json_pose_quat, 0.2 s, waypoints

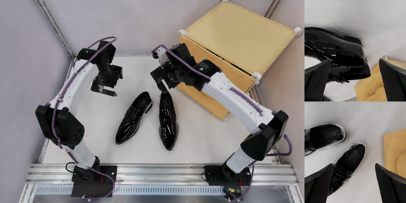R 338 -24 261, 56 44 -70, 67 -74 8, 74. L 360 202 198, 27 8 -96, 94 -24 24, 85. Camera -114 16 859, 51 3 -86, 1 -100 -3
{"right": {"position": [0.338, -0.024, 0.261], "rotation": [0.106, -0.854, -0.345, -0.373], "gripper": 0.074}, "left": {"position": [0.360, 0.202, 0.198], "rotation": [0.052, 0.776, 0.615, 0.130], "gripper": 0.085}}

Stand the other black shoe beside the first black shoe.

{"right": {"position": [0.348, 0.006, 0.252], "rotation": [0.123, -0.843, -0.378, -0.363], "gripper": 0.075}, "left": {"position": [0.352, 0.235, 0.210], "rotation": [0.069, 0.802, 0.571, 0.162], "gripper": 0.086}}
